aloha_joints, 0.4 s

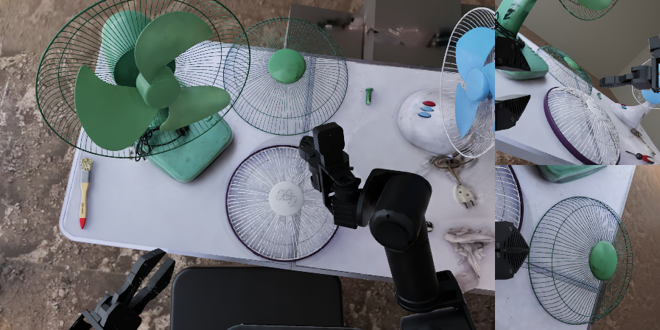R joints -6 -16 12 -128 -61 79 -45, 452 -102 118, 62 19 -76, 29 -96 0, 0. L joints 65 22 23 -111 -30 -51 -5, 181 222 116, 79 -56 -24, -54 -46 -70, 31. Camera 198 37 993, 22 0 -98, 1 -100 0
[1.127, 0.384, 0.407, -1.940, -0.526, -0.886, -0.089, 0.29, -0.100, -0.280, 0.216, -2.240, -1.065, 1.382, -0.788, 0.00]

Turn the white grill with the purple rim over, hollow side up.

[1.095, 0.394, 0.399, -1.907, -0.658, -0.937, -0.002, 0.28, -0.161, -0.333, 0.307, -2.163, -1.143, 1.286, -0.857, 0.00]
